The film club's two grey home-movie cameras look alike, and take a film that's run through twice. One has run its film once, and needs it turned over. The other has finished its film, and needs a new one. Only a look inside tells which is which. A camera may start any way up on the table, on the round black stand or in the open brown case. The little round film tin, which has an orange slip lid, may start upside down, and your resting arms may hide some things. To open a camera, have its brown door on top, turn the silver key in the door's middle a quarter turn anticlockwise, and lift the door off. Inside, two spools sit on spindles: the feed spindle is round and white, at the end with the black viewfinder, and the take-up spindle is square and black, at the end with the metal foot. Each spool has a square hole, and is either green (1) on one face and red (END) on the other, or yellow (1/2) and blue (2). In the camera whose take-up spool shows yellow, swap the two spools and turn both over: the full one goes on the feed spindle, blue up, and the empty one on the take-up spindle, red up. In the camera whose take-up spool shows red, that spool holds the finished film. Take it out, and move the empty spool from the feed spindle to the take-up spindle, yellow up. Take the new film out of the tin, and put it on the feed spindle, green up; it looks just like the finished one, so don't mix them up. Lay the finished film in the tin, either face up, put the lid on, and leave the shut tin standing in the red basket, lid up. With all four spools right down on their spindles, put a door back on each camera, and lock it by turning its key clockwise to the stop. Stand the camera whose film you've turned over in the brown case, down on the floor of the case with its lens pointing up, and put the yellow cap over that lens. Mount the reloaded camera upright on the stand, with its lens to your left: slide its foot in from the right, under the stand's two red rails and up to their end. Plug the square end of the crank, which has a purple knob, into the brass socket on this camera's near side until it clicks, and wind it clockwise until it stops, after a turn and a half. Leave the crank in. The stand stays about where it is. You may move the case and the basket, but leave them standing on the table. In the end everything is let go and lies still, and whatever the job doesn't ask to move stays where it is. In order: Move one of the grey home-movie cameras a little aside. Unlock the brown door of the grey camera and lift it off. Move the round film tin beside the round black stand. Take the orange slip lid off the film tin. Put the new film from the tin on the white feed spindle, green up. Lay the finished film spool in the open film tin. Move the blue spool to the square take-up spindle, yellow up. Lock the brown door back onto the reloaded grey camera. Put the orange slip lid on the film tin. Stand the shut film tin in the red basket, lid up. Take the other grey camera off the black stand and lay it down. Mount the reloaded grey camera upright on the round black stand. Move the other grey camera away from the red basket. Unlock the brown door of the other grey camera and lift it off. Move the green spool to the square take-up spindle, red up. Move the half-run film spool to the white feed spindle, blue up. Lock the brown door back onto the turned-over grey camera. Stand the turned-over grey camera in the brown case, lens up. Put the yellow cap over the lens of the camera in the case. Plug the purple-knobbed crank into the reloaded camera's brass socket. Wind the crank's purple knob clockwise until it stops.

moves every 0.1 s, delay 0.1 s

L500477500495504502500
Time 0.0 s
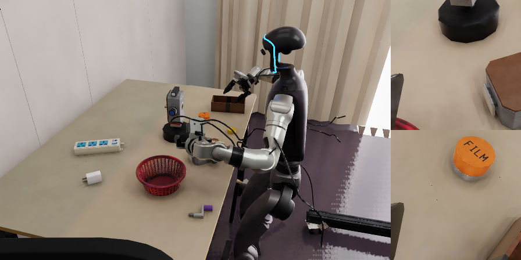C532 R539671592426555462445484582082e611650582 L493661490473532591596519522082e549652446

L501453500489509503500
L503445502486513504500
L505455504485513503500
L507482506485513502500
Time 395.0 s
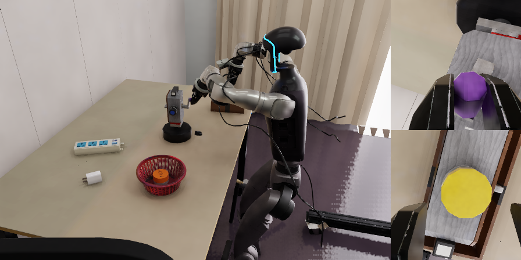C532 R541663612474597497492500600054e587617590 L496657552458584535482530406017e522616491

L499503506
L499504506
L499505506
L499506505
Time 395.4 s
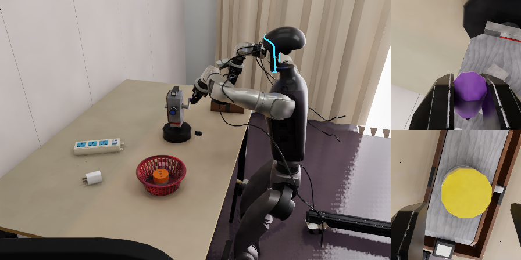C532 R541663612474597497492500600054e587617590 L496657554458584535482530406017e522616493

L498508504
L498508503
L498508503
L498509501
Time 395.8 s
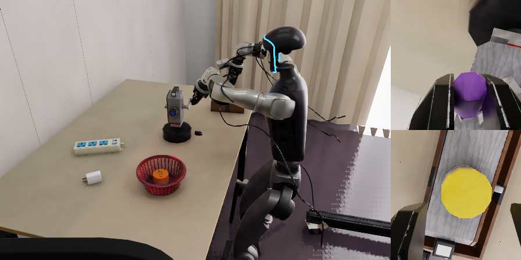C532 R541663612474597497492500600054e587617590 L496660556458583536482531407017e522617494

L498510500
L498510499
L498511498
L498511497
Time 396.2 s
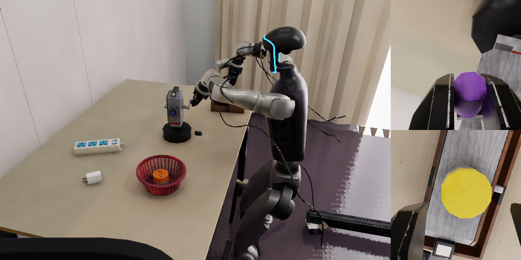C532 R541663612474597497492500600054e587617590 L497662557458583537481532407017e522619495

L497512496
L497512495
L497512494
L497511493
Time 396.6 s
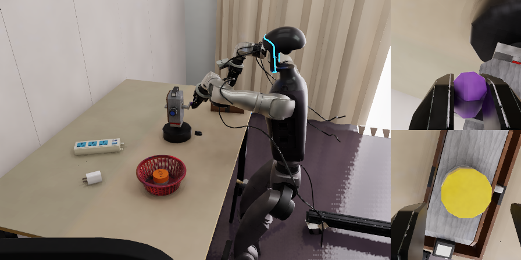C532 R541663612474597497492500600054e587617590 L496665557458583537481532407017e522620495

L498510493
L498510492
L497510491
L497510490
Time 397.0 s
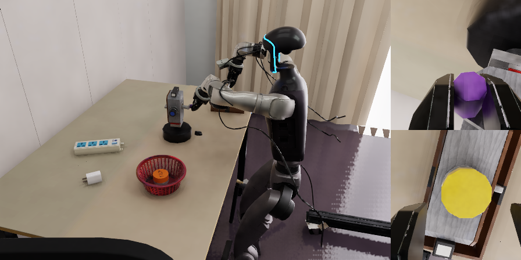C532 R541663612474597497492500600054e587617590 L496667556458582538481533408017e522622494

L497510488
L497509487
L496508487
L500500500500500500490
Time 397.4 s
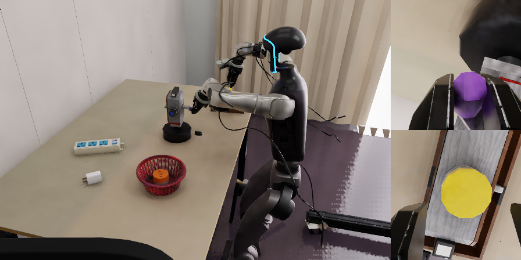C532 R541663612474597497492500600054e587617590 L496670555459583538480532408017e521623493

L500500500
hold
hold
hold
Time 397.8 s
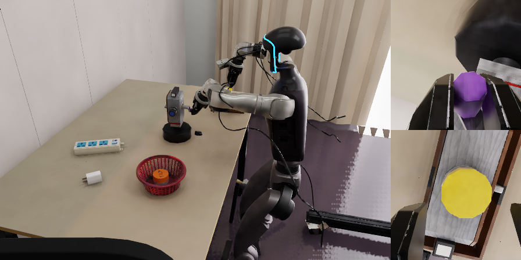C532 R541663612474597497492500600054e587617590 L496670554458583537481532407017e521623493

hold
L499501497
L498502494498500501490
L497503492
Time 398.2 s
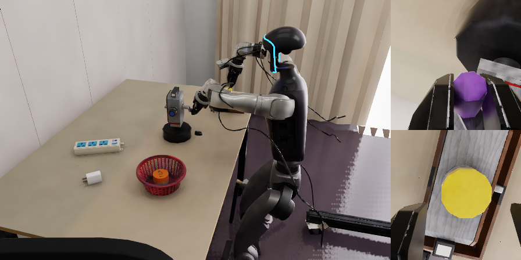C532 R541663612474597497492500600054e587617590 L496670554459583539480533408017e521623492

L496504490497499501490
L495504488497498500490
L495503489
L495502489
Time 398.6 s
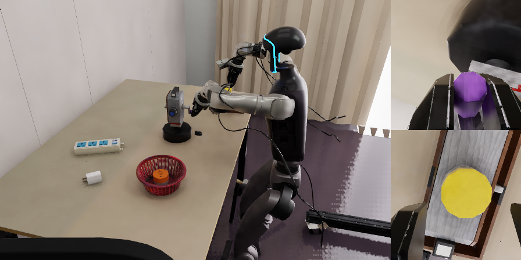C532 R541663612474597497492500600054e587617590 L496671551459584536480531407017e521623490

L496501492
L496500492
L496500491
L496499490
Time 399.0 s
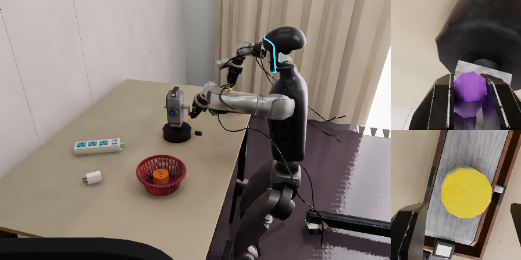C532 R541663612474597497492500600054e587617590 L495672549459584535481530407017e521623488

L496499493
L497499494
L497498494
L497498492
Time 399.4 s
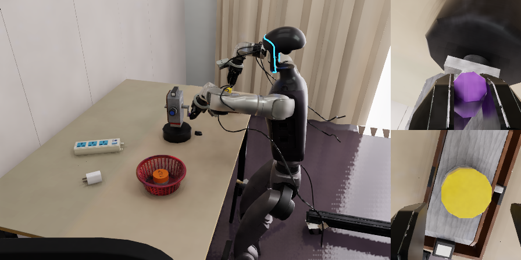C532 R541663612474597497492500600054e587617590 L494671546458584535481530407017e520623486

L498499494
L498498493
L498497493
L498496492
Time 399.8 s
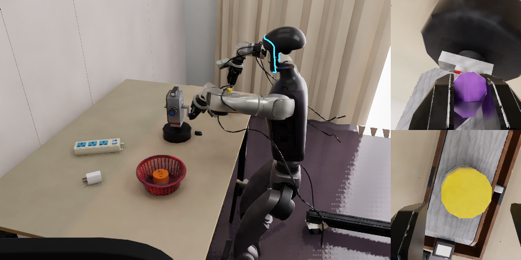C532 R541663612474597497492500600054e587617590 L494671545458584536481531407017e520622484

L498497494
L498496494
L498495493
L498493492
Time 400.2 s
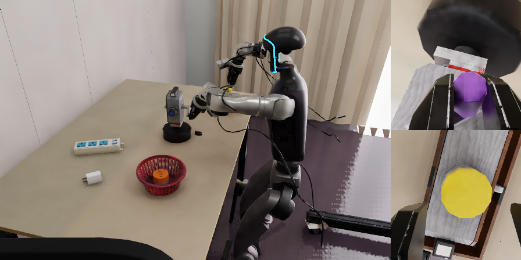C532 R541663612474597497492500600054e587617590 L494669543458583536480531407017e521621482

L498495494
L498494495
L498493495
L497491494
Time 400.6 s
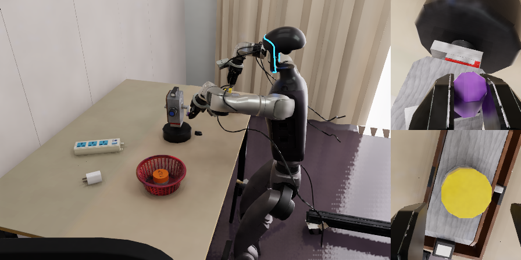C532 R541663612474597497492500600054e587617590 L494668541458583536480530407017e521620481

L498494495
L498493496
L498492496
L497491496
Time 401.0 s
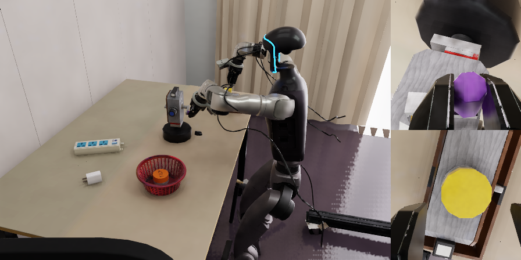C532 R541663612474597497492500600054e587617590 L494665541459583536480531407017e521619480

L498493497
L498493497
L497492498
L497490498
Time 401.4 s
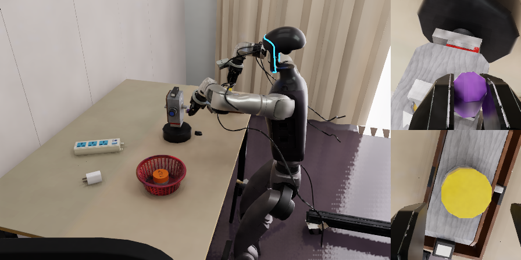C532 R541663612474597497492500600054e587617590 L494664541459584536480531407017e521618480

L497492498
L498491500
L500500500500500500490
hold
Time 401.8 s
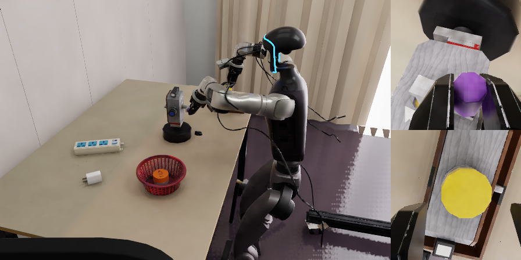C532 R541663612474597497492500600054e587617590 L494663541459584536480530407017e521617480

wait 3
L498497500500499501490
L497495500500498501490
L497494501
L498491502
L498490503
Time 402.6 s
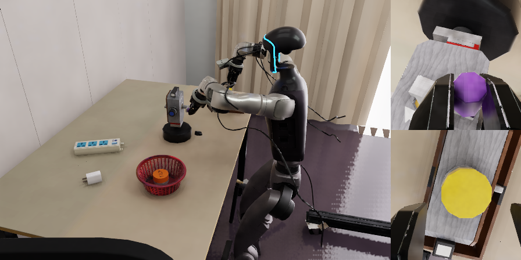C532 R541663612474597497492500600054e587617590 L494663541459584535481530406017e521617480

L498488503
L500500500500500500490
hold
hold
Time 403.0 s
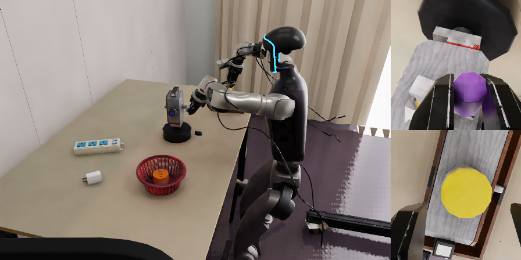C532 R541663612474597497492500600054e587617590 L494663541459585535481529406017e521617481

hold
hold
L499499501500499500528
L498500501501499501528
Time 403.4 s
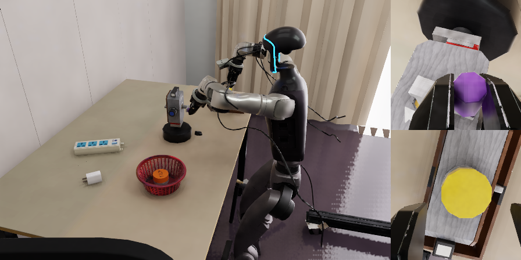C532 R541663612474597497492500600054e587617590 L494663540459585534482529406022e521617480

L503492498501500501522
L509484495500501500505
L516477492
L520474492
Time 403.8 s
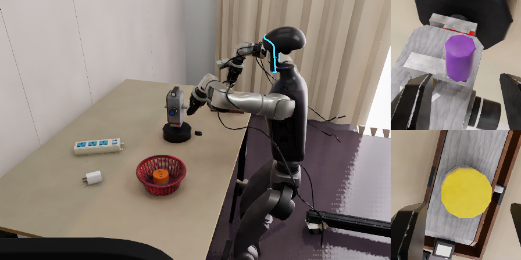C532 R541663612474597497492500600054e587617590 L494657538456583534483529406044e522615478

L516484495
L510494500
L506502502
L504502502
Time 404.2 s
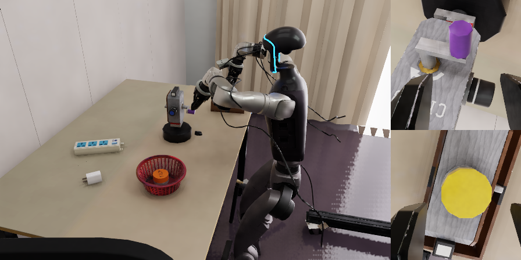C532 R541663612474597497492500600054e587617590 L497653536457584534482529406044e523612476

L504502502
L503502502
L503502501
L502501501
hold
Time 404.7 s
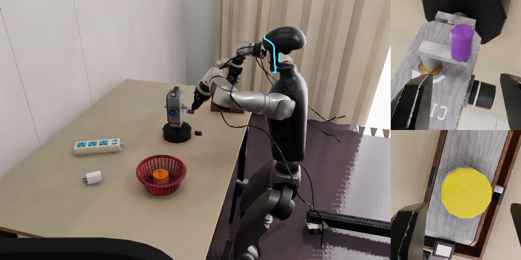C532 R541663612474597497492500600054e587617590 L498653537458584534482529406044e523612476

hold
hold
hold
hold
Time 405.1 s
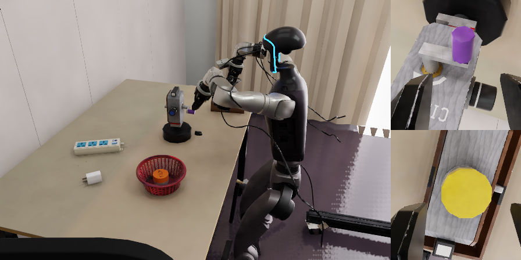C532 R541663612474597497492500600054e587617590 L498653537458584534482529406044e523612476

hold
hold
hold
hold
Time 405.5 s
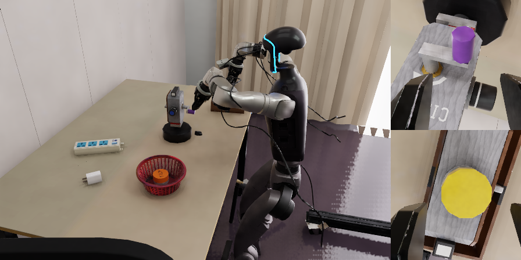C532 R541663612474597497492500600054e587617590 L498653537458584534482529406044e523612476

hold
hold
hold
hold
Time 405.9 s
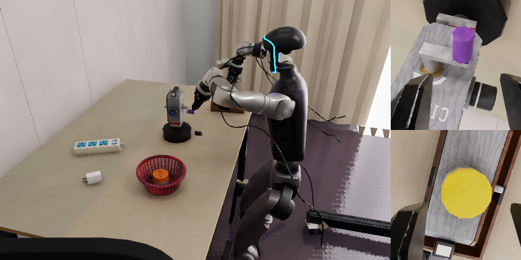C532 R541663612474597497492500600054e587617590 L498653537458584534482529406044e523612476

done
